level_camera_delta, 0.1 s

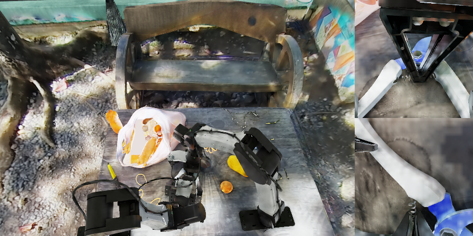R 33 912 305, -15 93 -33, 8 35 93, 5. L 17 903 264, 19 44 88, 98 -1 -20, 98. Camera 929, -2 84 54, 100 2 0

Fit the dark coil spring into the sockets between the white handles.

R506501498499502498495 L496511498496501503501
